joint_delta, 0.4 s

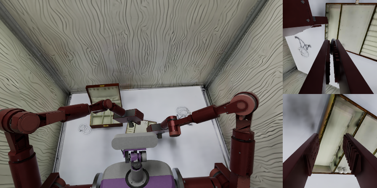R joints 70 87 -44 -117 -66 -27 81, 330 -121 61, 0 26 -97, -14 96 26, 31. L joints 105 -90 -116 -98 -20 -32 8, 372 -13 186, -7 -50 -86, 13 86 -50, 3. Camera 52 -20 1142, 48 -2 -87, -6 -100 -1

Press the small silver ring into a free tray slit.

R510520519508495406669499 L500500500500500500500497
